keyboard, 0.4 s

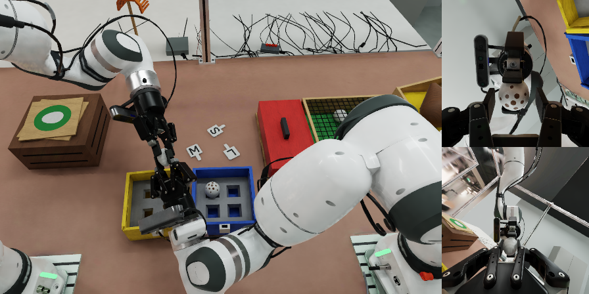R -148 591 412, -33 -36 87, 81 -59 7, 37. L -147 588 424, 34 33 -88, 47 75 46, 51. Camera 869, 0 80 60, 100 0 0

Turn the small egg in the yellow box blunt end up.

R> w1 x1 L> x1
